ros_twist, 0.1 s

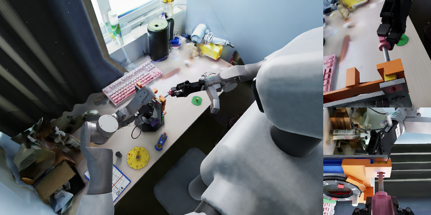R 361 -82 224, 47 88 3, 0 -3 100, 27. L 388 21 203, 8 -85 -52, -96 6 -26, 0. Camera 91 256 798, 37 -36 -85, -69 -72 0

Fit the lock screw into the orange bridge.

right_twist: {linear: {x: -0.002, y: 0.013, z: 0.001}, angular: {x: 0.00, y: 0.00, z: 0.00}}
right_gripper: {position: 0.000}
left_twist: {linear: {x: 0.000, y: 0.000, z: 0.000}, angular: {x: 0.00, y: 0.00, z: 0.00}}
left_gripper: {position: 0.000}
